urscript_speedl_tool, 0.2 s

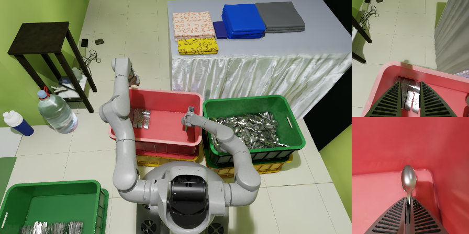R 96 1441 884, -2 87 50, 98 11 -15, 8. L -274 1099 955, -5 89 45, 99 -1 13, 39. Camera 1481, 0 84 54, 100 -1 0

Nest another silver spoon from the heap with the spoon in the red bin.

speedl(in_tool([0.001, -0.005, -0.002, 0.00, 0.03, 0.03]), a=5) # right
rq_move(207) # right
speedl(in_tool([0.000, 0.000, 0.000, 0.00, 0.00, 0.00]), a=5) # left
rq_move(173) # left
